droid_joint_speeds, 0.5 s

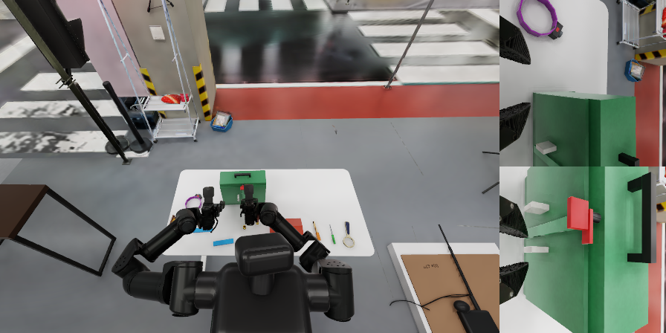R joints -34 -5 46 -101 -77 46 -81, 513 55 151, 70 4 -71, 5 -100 0, 32. L joints -21 61 -28 -131 104 34 69, 472 239 192, 70 4 -71, 5 -100 -1, 50. Camera -114 14 1263, 62 3 -79, 2 -100 -2

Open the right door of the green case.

[-0.14, -0.06, 0.17, 0.23, 0.00, -0.21, 0.19, 0.95, 0.00, 0.00, 0.00, 0.00, 0.00, 0.00, 0.00, 0.47]
